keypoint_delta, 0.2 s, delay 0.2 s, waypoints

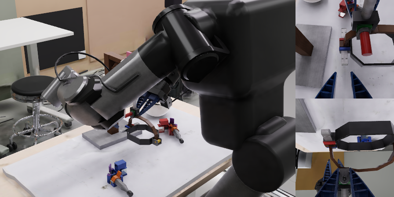R -32 615 1309, -57 59 -58, 71 0 -70, 17. L -120 645 1262, 50 71 50, 71 0 -70, 22. Camera 768, 0 40 92, 100 0 0

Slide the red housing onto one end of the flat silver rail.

R500499500512501489489501512 L505507504499501501499501501
